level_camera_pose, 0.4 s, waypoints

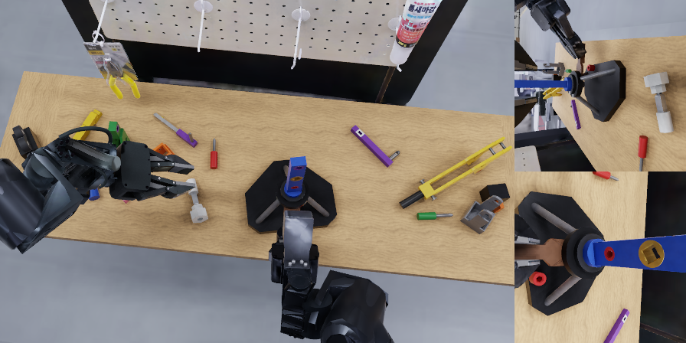R 66 960 247, 2 68 73, 100 0 -3, 16. L -124 826 308, 81 57 9, -11 0 99, 26. Camera 1164, 0 93 36, 100 0 0
R517740312502568573600500497016 L469706327581557509489500599026

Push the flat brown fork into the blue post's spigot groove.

R517740314502568573600500497000 L469706327581557509489500599027
